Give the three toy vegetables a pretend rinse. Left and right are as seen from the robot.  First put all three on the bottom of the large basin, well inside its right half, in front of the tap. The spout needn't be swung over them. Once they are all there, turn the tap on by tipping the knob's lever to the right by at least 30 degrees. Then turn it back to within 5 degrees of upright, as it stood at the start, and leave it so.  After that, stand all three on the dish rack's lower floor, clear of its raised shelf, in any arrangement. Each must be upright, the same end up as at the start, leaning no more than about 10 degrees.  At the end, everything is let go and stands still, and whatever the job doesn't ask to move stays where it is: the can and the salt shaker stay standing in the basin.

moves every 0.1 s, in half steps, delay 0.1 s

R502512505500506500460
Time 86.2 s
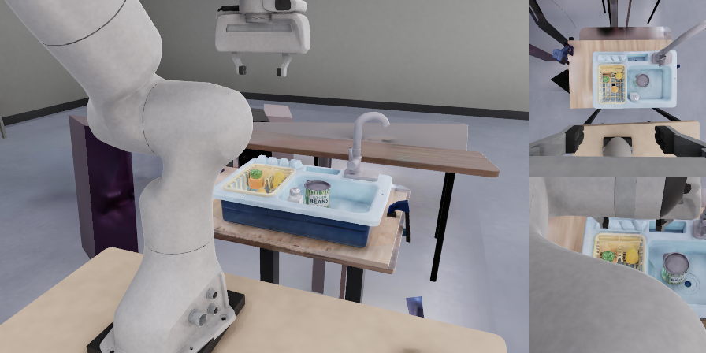C522 R497530466499600497592500460078e450462358

R504524511500512500460
R510552522500524500467
R514580531500534500488
R511574527497530501506
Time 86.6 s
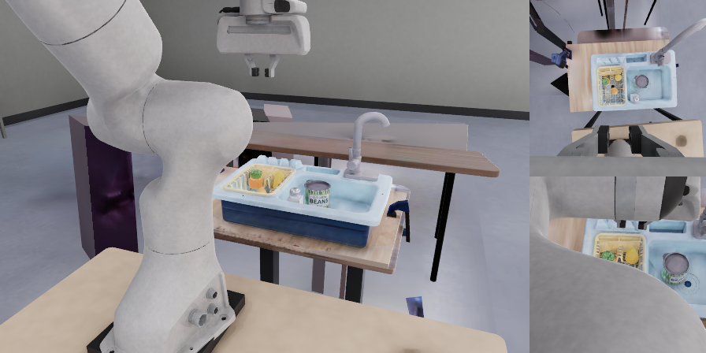C522 R498532468500600499589500455024e450462360

R512584530496532503500
R513586535498536504500
R512578532499534502500
R513586535499536502500
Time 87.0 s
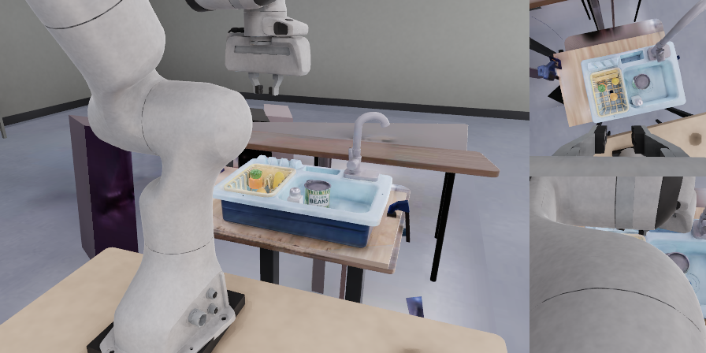C522 R500543472500600499581500441027e452459367

R513590535499540502500
R512580532498536504500
R512586532498536504500
R514592535498540504500
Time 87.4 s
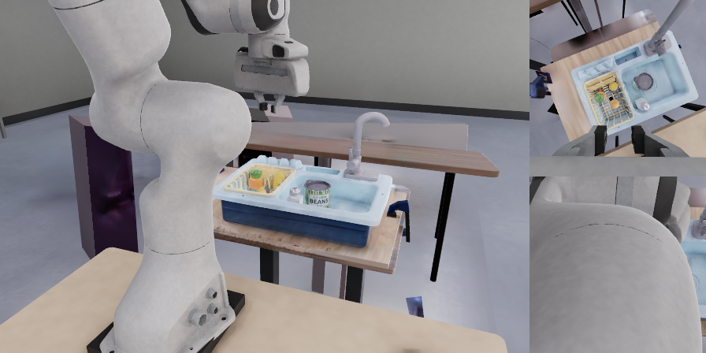C522 R502553476500600500569500428027e455456376

R512582532499536502500
R512588532496536503500
R511588534498538504500
R512580532499534502500
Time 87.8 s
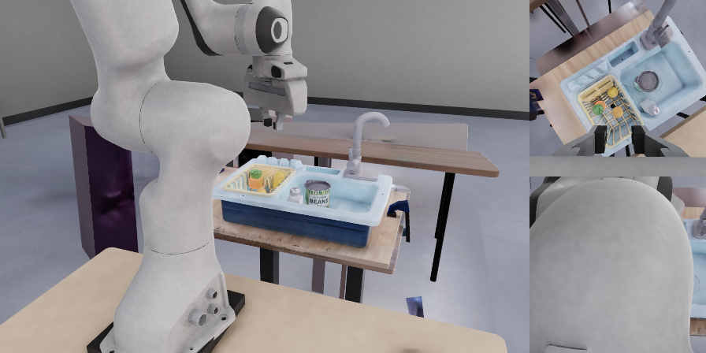C522 R504564480501600500556500417027e459454387

R512574532499532502500
R511566529498528504500
R511556527499524502500
R510548525499520502500
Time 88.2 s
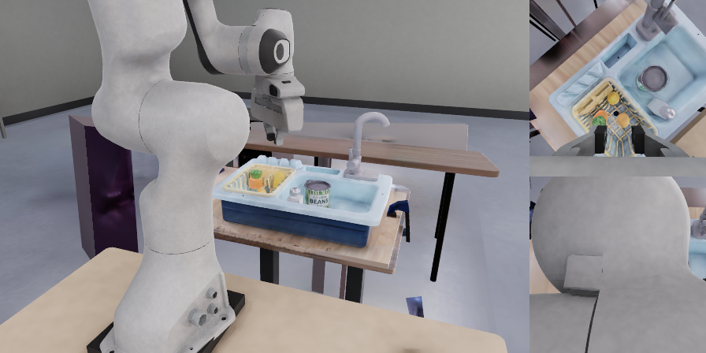C522 R505573484500600501543500410027e464454396

R510542522497518501500
R508532517497514501500
R508528517497512501500
R508526515498510499500
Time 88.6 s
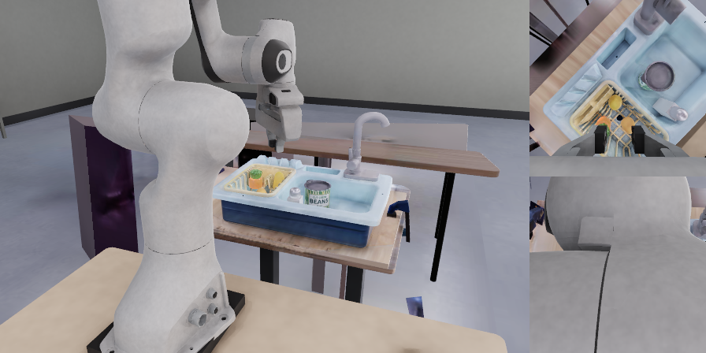C522 R505578486500600501535501406027e467454402

R508528515498510499500
R507530514498510499500
R507530512498508499500
R508526511498506499500
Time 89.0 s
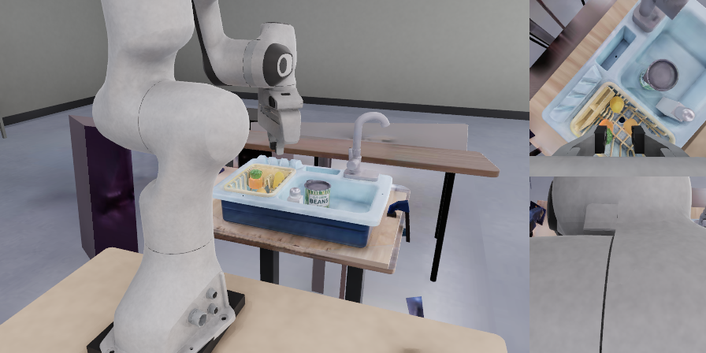C522 R506580487499600501531501405027e468455404

R507520510
R507516508
R506514507
R506512507
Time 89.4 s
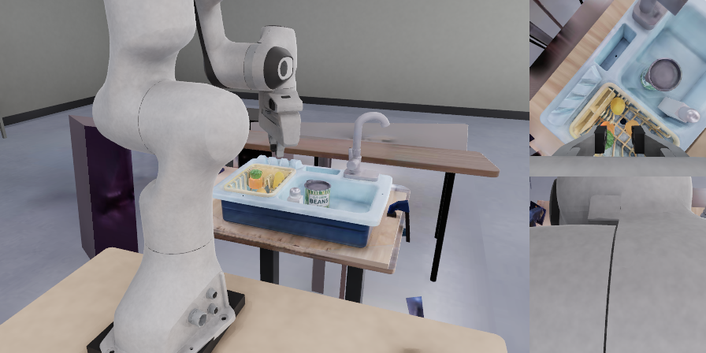C522 R506581488499600501530501405027e469455406

R505512504
R505512504
R503510504
R503506504
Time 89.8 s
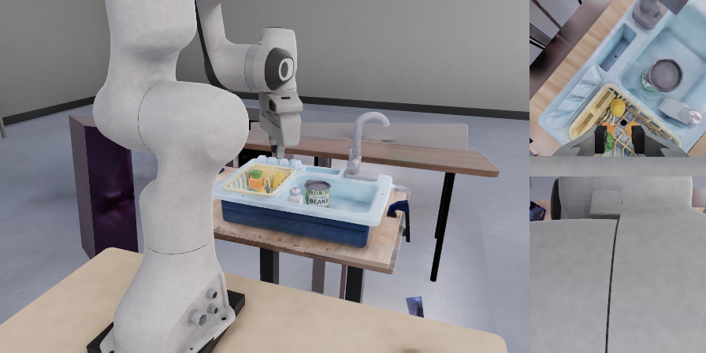C522 R506582488500600500529500404027e470455407

hold
hold
hold
R499496497
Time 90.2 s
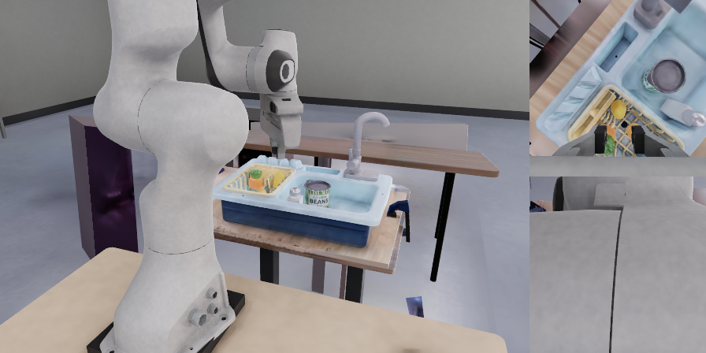C522 R507583489500600500529500404027e471456408

R499498497
R499498497
R499498497
R499498497
R499498497
R499498497
R499498497
R499498497
R499498497
R499498497
R499498497
R499498497
R497514496
R497532496
R497550496
R498560499
R499560502
R500554504
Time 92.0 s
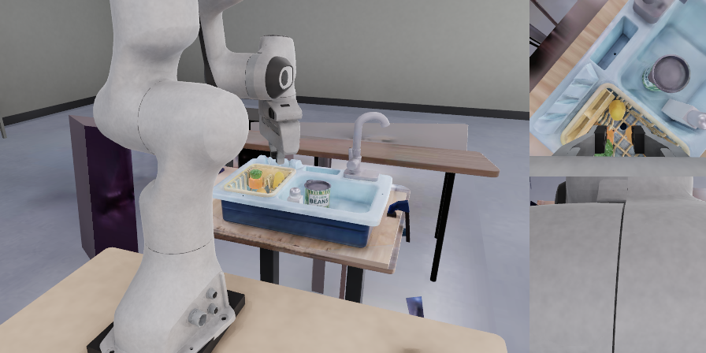C522 R506587488501600501529500404027e472456410

R501548507
R504536506
R506532507
R506530507
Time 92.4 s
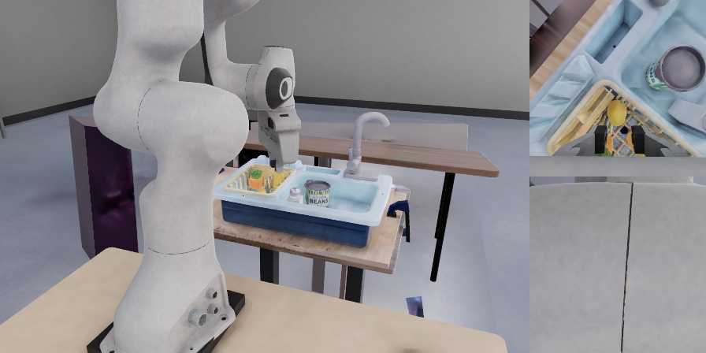C522 R506592487500600500529500404027e475458414

R506530507
R506532507
R506534505
R508534506
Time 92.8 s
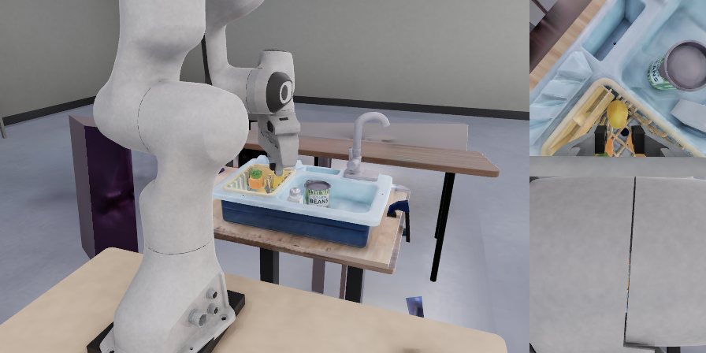C522 R505594488500600500529500404027e476458416

R508530506
R508524506
R510518507
R510516507
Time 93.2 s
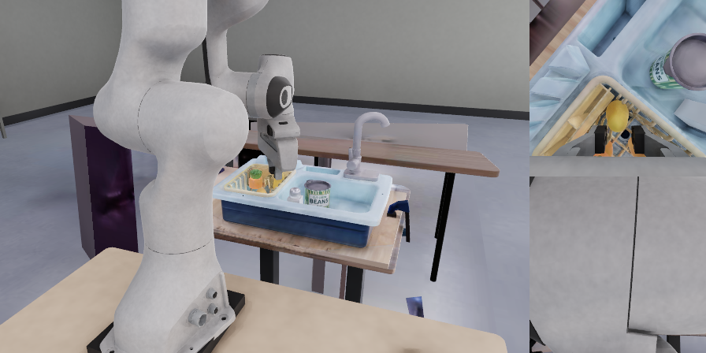C522 R505596487500600500529500404027e477459417

R510514507
R510514507
R510514507
R506512507
R502508505
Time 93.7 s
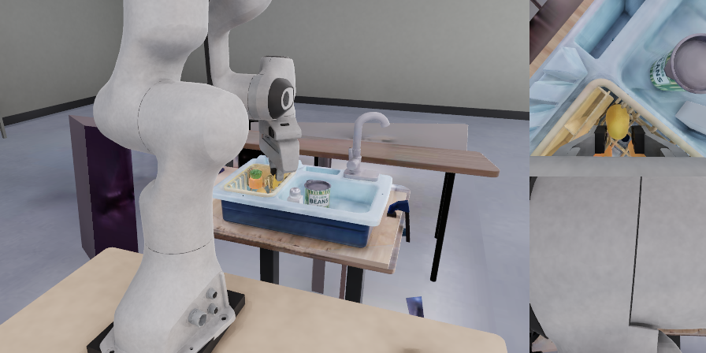C522 R506597488500600500529500404027e478460418

R500504504
hold
R497496501
R496494498
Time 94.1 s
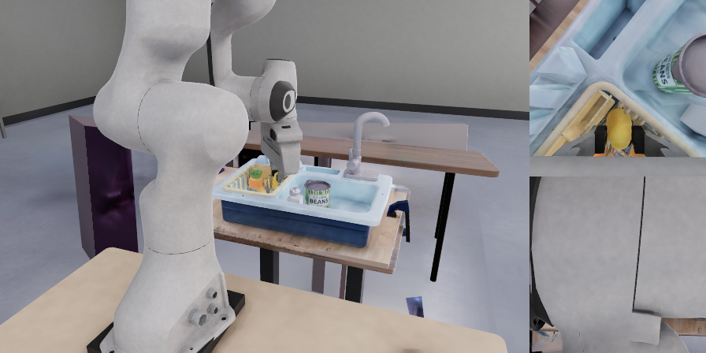C522 R507599488500600500529500404027e479460420

R496494498
R499494497
R499494497
R499494497
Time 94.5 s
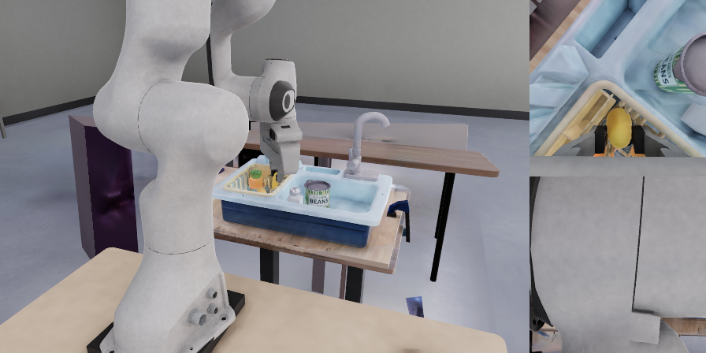C522 R507599489500600500529500404027e479460420

R499494497
R499494497
R499494497
R499496497
R500496496
R498498495
R498500495
R498500495
